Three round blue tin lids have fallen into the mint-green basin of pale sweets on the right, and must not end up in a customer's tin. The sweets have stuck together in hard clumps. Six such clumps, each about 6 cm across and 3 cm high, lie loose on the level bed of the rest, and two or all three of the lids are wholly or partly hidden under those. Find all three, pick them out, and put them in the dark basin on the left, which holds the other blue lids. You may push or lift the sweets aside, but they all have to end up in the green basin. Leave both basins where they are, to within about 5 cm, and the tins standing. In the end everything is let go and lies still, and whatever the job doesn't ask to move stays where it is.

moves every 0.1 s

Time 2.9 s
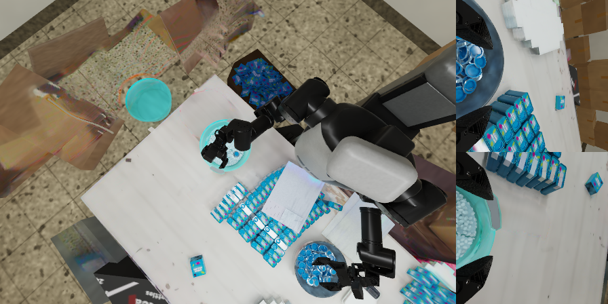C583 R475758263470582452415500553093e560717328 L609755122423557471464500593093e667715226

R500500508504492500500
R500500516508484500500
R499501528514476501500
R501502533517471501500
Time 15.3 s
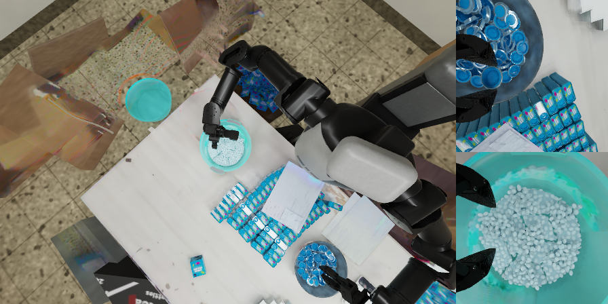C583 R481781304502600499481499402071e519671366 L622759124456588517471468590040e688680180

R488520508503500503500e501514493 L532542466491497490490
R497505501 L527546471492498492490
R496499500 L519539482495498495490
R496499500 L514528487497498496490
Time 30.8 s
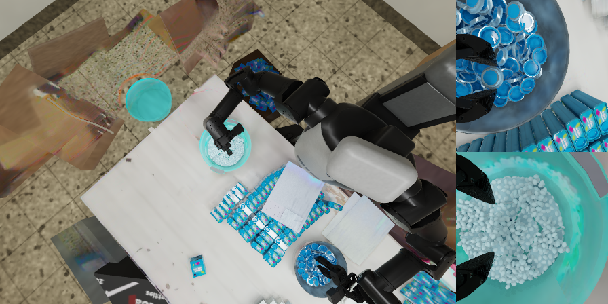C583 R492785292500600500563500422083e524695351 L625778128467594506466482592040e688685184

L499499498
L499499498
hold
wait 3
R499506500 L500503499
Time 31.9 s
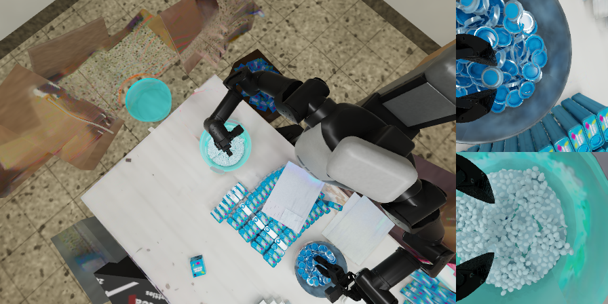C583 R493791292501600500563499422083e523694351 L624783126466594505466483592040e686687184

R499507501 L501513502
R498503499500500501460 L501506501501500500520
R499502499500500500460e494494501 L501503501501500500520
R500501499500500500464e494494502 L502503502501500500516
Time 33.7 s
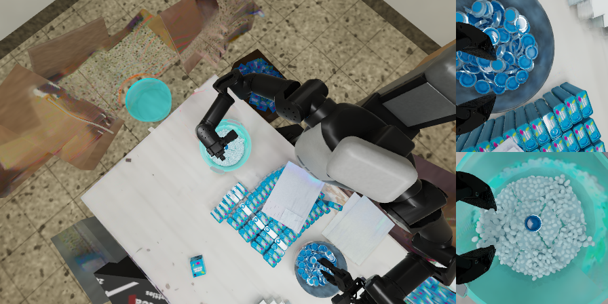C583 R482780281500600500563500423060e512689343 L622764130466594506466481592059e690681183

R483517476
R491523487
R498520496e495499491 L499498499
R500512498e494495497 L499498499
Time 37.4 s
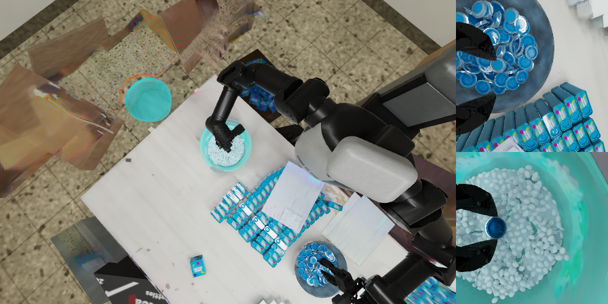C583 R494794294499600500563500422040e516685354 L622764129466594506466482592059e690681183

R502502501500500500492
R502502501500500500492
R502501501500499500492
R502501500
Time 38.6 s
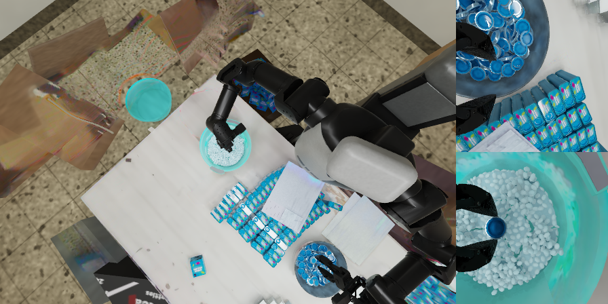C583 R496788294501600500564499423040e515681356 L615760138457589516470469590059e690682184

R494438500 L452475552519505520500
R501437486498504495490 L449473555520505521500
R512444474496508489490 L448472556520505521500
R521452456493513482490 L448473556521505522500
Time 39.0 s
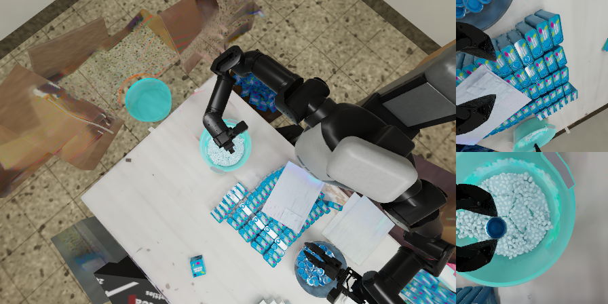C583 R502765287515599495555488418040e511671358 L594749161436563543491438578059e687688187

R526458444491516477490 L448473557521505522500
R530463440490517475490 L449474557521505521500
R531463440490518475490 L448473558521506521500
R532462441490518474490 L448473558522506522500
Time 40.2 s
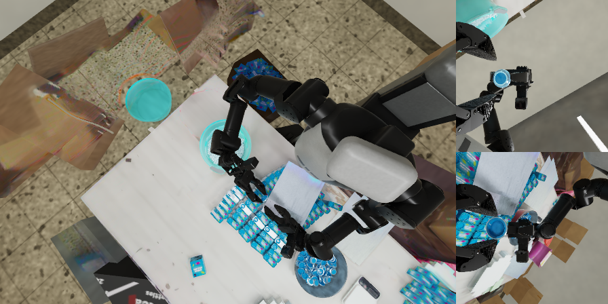C583 R543721220567530432451450429040e522697345 L547723213433471569555419519059e657715208

R503494495
R497499500
R497499499
R497499499
R498499500
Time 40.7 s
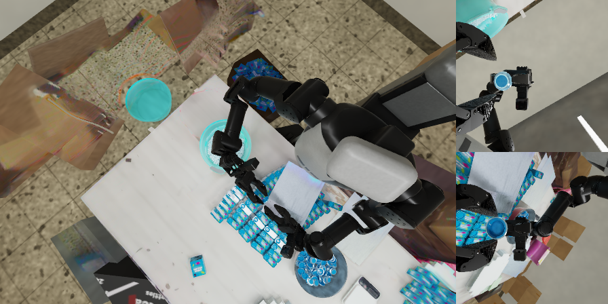C583 R543720219567529432450450429040e522698344 L547723214434471569555419519059e657716208

hold
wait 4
L496496505
L492492510
L488487517
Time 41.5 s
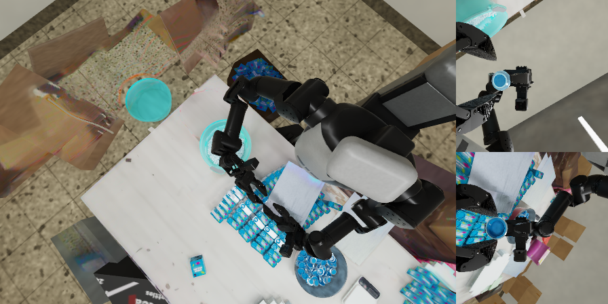C583 R543720219567529432450450429040e522698344 L545721216433472569555419520059e656716209

L486486521
L488489517
L492493512
L496497506501500500472
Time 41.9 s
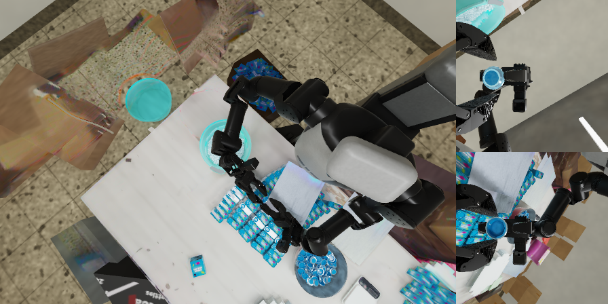C583 R543720219567529432450450429040e522698344 L541718221433471569555419519056e654717212

L498498503501500500472e504498495
L500500501500500500479e505498494
L501501501500500500492
L501501501500500499492
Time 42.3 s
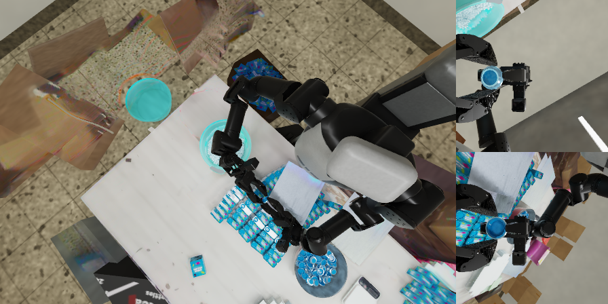C583 R543720219567529432450450429040e522698344 L541718222433471569555419519040e654717211

L500500501500500499492
L500500500
hold
hold
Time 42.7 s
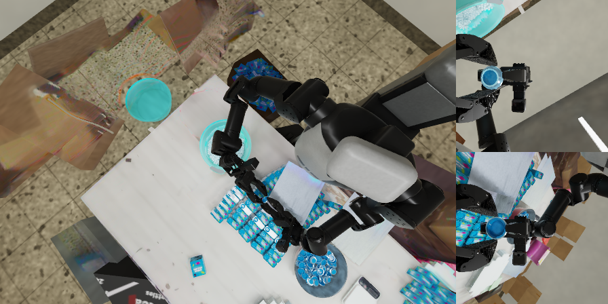C583 R543720219567529432450450429040e522698344 L540718222433471569555419519040e654717211

R499500500500501500518
R499500500500501500518
R490496509500500500514 L509506488496499496490
R483492519500499500506 L517511475492498493490
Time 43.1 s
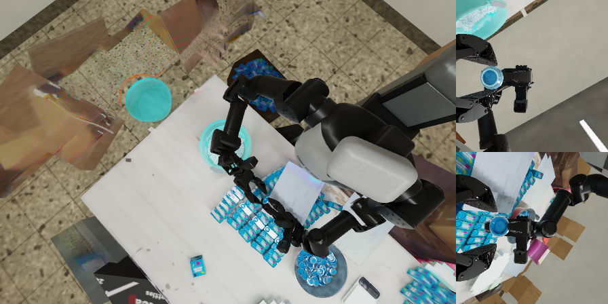C583 R541719221567529432450450430056e522696346 L543719220432476569552417522040e657715208

R472489528 L530518453486496487490
R468487533 L539523440482495483490
R472490528 L542525432480494482490
R479493522 L542525434480495482490
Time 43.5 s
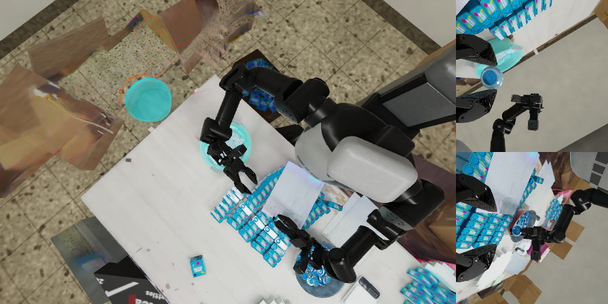C583 R529714232567529432450450430057e519689352 L559729197426510567529415544040e669707196

R490497512e503497506 L543525435480495482490
R497500504e504502502 L543524435480495482490
L543524435481495481490
L542524435481495481490
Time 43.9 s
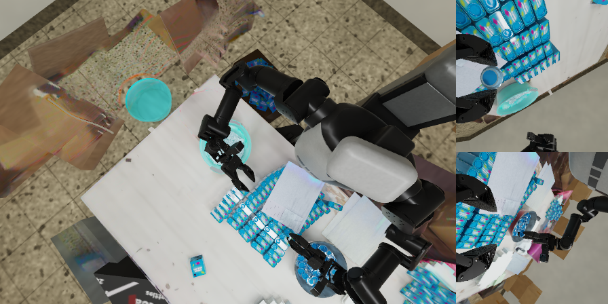C583 R527714234567529432450450429057e519688353 L577740171430547554503426568040e678695185

L542525434480495482490
L543524435480495482490
L544524436481495481490
L544524437482495481490
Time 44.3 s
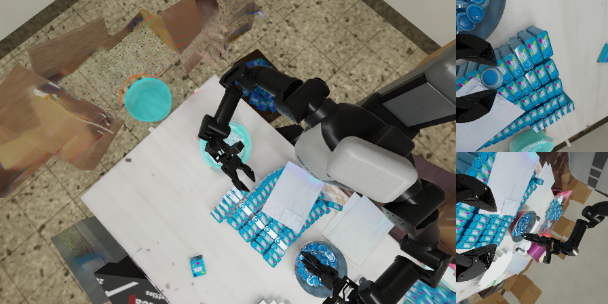C583 R528714234567529432450450429057e519688354 L595751144444577532480451585040e682685178

L540527442483496483490
L537530447484496485490
L532538460489497488490
L527544469492498491490
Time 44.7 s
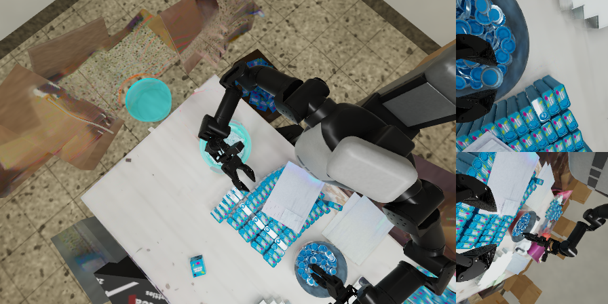C583 R528714234567529432450450429057e519688354 L610765124460591512468474591040e681682175

L523546477494498493490
L519544482495498494490
L510535490497499497490
L502527497
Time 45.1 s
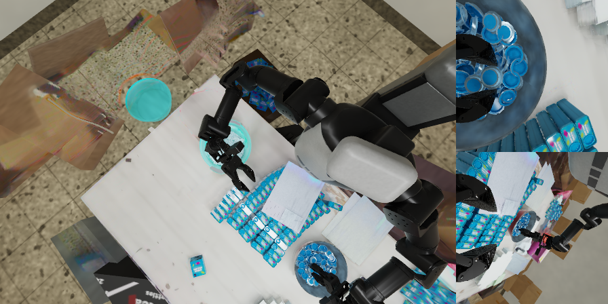C583 R528714234567529432450450429057e519688354 L616781118466594506465482592040e677686176

L500519499
L499514500
L499506499500500500520
L499502500500500500520
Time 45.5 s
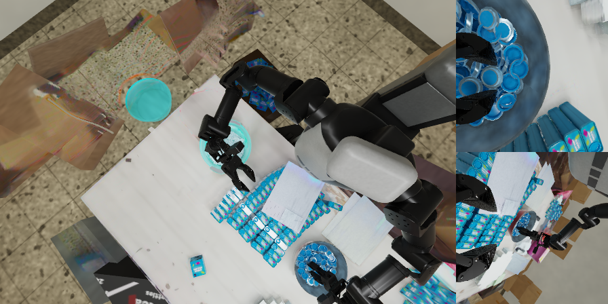C583 R528714234567529432450450429057e519688354 L616785117466594506465482592048e676688176

L501502501500500499516
L500501500500500500507
hold
hold
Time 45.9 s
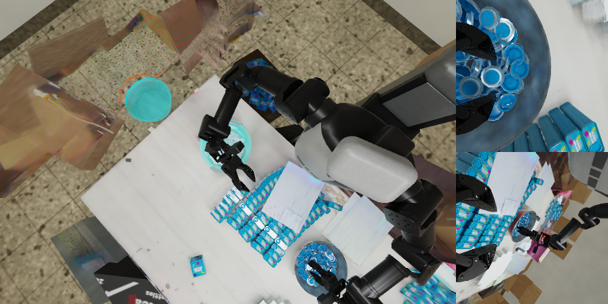C583 R528714234567529432450450429057e519688354 L616785117466594506465482592059e676688176

hold
hold
L498490501
L497479503
L495461502
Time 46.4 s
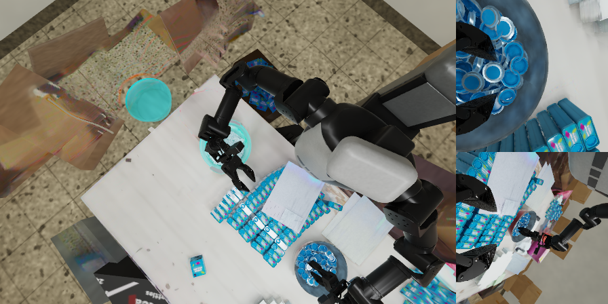C583 R528714234567529432450450429057e519688354 L615780119466594507465481592059e677686176

L494450503
L494456501
L496467500
L498483501
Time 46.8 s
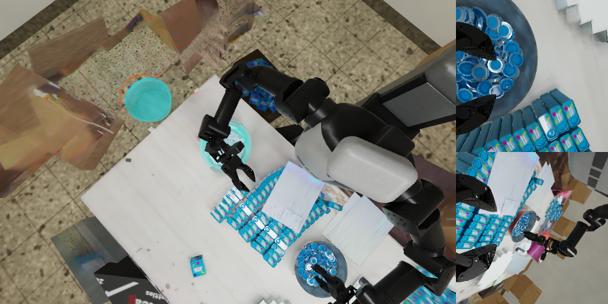C583 R528714234567529432450450429057e519688354 L614765120466594506465481592059e681681175

L499493499
hold
hold
hold
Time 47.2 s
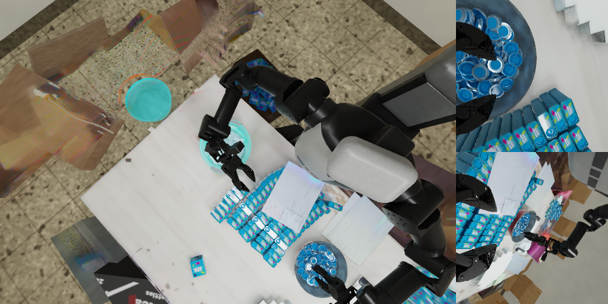C583 R528714234567529432450450429057e519688354 L614764121466594506465481592059e681680175

hold
hold
hold
hold
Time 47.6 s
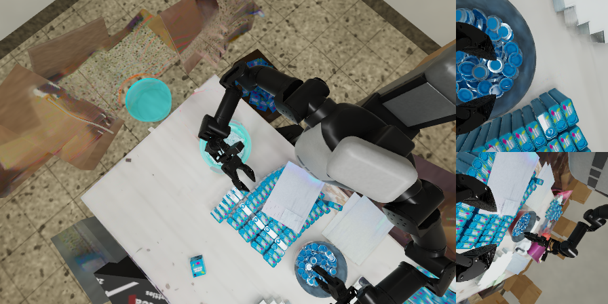C583 R528714234567529432450450429057e519688354 L614764120466594506465482592059e681680175

hold
hold
hold
hold
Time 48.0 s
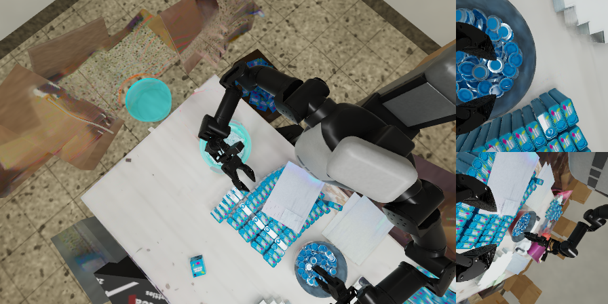C583 R528714234567529432450450429057e519688354 L614764120466594506465482592059e681680175

hold
hold
hold
hold
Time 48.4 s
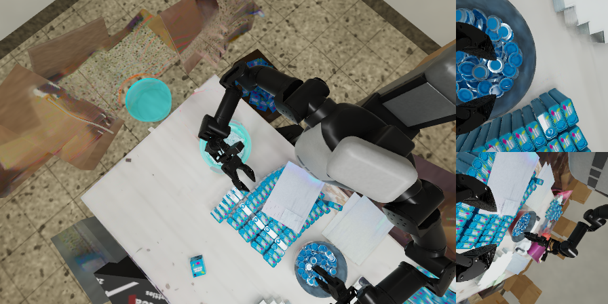C583 R528714234567529432450450429057e519688354 L614764120466594506465482592059e681680175

done
